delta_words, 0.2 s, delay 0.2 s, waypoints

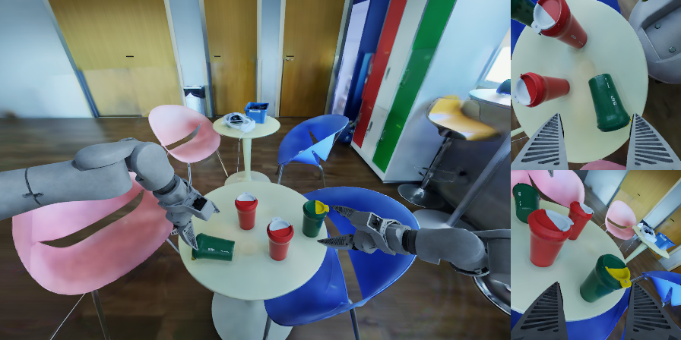R 245 536 485, -50 53 69, 47 -50 73, 118. L -158 515 451, 21 94 28, -42 35 -84, 119. Base. Camera 662, 0 54 84, 100 0 0

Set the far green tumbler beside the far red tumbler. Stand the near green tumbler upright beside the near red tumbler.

R right 8 down 2 away 4 tipnear 5 cw 5 tipleft 7 open 2 L left 8 down 4 near 4 tipnear 4 ccw 5 tipright 1 open 1 B499500500
